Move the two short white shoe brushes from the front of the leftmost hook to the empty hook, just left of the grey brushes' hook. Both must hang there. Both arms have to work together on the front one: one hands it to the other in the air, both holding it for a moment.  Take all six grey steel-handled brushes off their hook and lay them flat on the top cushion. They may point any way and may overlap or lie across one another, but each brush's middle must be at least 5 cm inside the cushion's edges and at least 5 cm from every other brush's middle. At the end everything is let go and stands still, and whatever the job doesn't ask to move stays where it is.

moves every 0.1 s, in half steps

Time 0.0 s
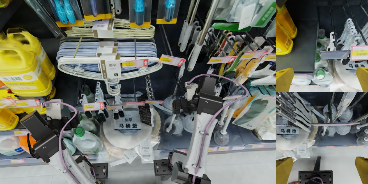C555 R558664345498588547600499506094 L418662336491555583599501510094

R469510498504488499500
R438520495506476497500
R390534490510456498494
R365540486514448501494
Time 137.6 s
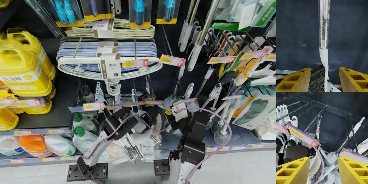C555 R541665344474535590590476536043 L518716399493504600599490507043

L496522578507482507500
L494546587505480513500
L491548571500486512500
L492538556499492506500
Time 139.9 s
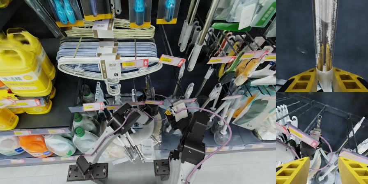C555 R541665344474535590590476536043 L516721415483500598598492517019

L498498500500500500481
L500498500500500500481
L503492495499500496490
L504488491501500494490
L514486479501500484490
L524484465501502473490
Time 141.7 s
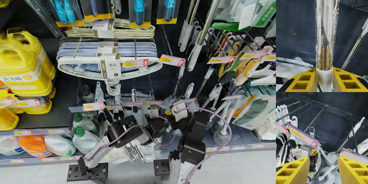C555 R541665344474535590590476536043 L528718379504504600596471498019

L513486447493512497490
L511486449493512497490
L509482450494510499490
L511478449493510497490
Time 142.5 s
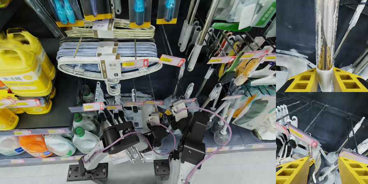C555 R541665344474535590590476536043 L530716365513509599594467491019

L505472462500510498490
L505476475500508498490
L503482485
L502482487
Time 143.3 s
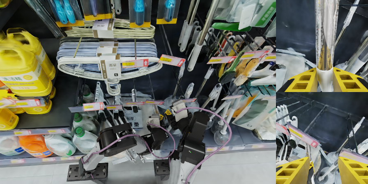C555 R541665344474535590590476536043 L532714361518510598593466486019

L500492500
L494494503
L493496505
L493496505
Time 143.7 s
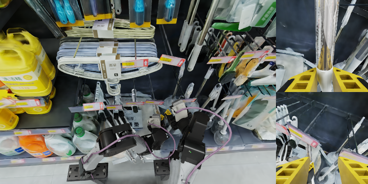C555 R541665344474535590590476536043 L532713360519510598593467485019

L493496505
L494496503
L494496503
L496498503
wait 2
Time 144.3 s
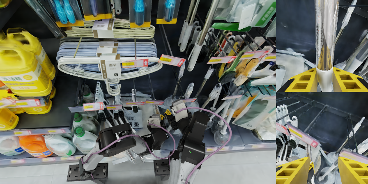C555 R541665344474535590590476536043 L532713360519510598593467486019

hold
L517504491507522484490
L533510482513542469490
L530536456505552475490
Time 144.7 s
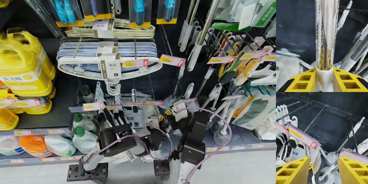C555 R541665344474535590590476536043 L533713359527506596589460477019

L525562436497552486490
L540552430497550527490
L566532429502548557490
L592510438510556590490
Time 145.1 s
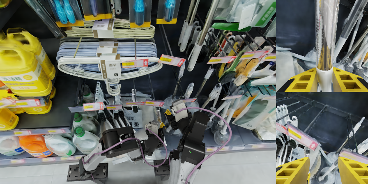C555 R541665344474535590590476536043 L536720350546512588587472459019

L598494449519562612490
L585496464517566615490
L565518466513568616490
L536562463505572617490
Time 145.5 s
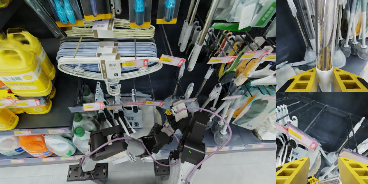C555 R541665344474535590590476536043 L550713345561529574573515434019

L515590461497574616490
L493608461488574610490
L480612455481576605490
L462616448471576599490
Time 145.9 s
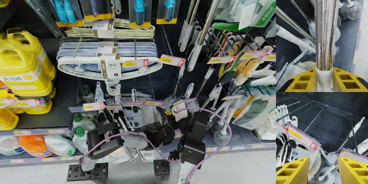C555 R541665344474535590590476536043 L551724341559562552533541415019

L449624444463576596490
L427638444455574596490
L404652442445574600490
L380648443439572599490
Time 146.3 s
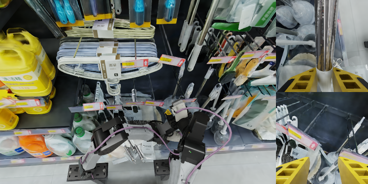C555 R541665344474535590590476536043 L544739337539589523487530406019

L367632443432570596490
L352610450428568595490
L341592454426568595490
L328572462424570597490
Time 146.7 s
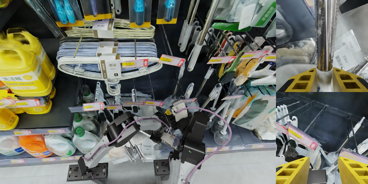C555 R541665344474535590590476536043 L531755338502600493453495412019

L317554467425572599490
L322536470424574597490
L324520473426576595490
L358518477438564581490
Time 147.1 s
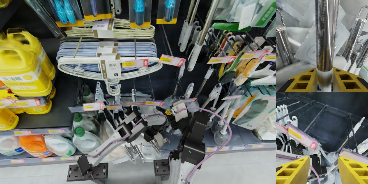C555 R541665344474535590590476536043 L515766341462590477435457438019

L384516479448554569490
L421524480464528547490
L448534481477506531490
L457520477482496526490
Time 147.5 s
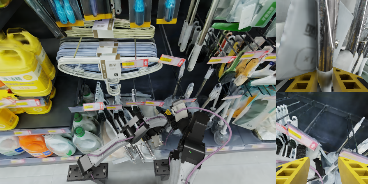C555 R541665344474535590590476536043 L510773343449583478432445452019

L452506470482494526490
L452496470482494526490
L454494470482494526490
L454494470482494524490
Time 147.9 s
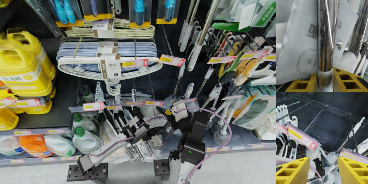C555 R541665344474535590590476536043 L511774343449583478432445452019

L451494468482494526490
L449492467480496526490
L456486470482496524490
L467480474485498519490
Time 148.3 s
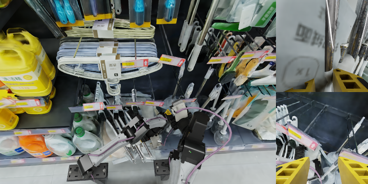C555 R541665344474535590590476536043 L507776342445580475435440453019

L476478478488498514490
L478478480490498514490
L476478480490498514490
L476478482490500514490
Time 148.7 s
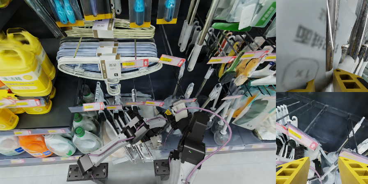C555 R541665344474535590590476536043 L507776341445580474436440452019

L476478482490500514490
L476478482490500514490
L476478482490500514490
L476478482490500514490
L476478482490500514490
L476478482490500514490
L476478482490500514521
L476478482490500514521
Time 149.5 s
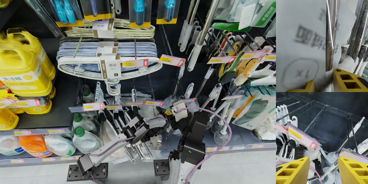C555 R541665344474535590590476536043 L507776341445579474436440452030

L476478482490500514518
L477478484490502512500
L479480486490502512500
L481480487492502510500
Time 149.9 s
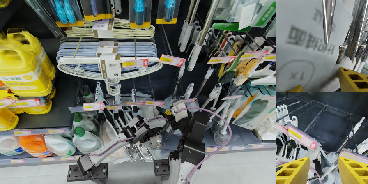C555 R541665344474535590590476536043 L506775341444578473437439452039

L486456480494500509500
L487432472494498509500
L494430481526470509500
L506432497563444509500
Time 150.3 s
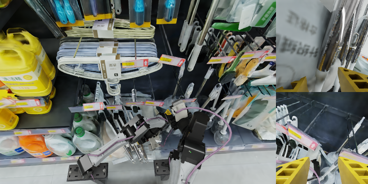C555 R541665344474535590590476536043 L502771337440574470445435448039

L516438511590428502506
L536458532612422490506
L553478547624420475506
L565492557629420462500
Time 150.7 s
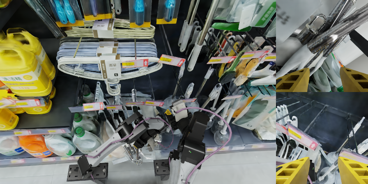C555 R541665344474535590590476536043 L496760333438576481476458412046

L572496560629418452505
L577492563628416444500
L583488564626414432505
L585484566624412424500
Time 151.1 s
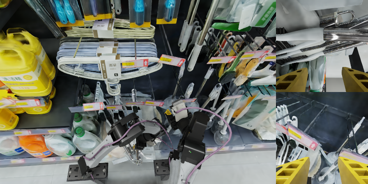C555 R541665344474535590590476536043 L494756332446584502509508401052

L585478564619410417505
L589474565614410410500
L593468564608408401505
L595462564604408393500
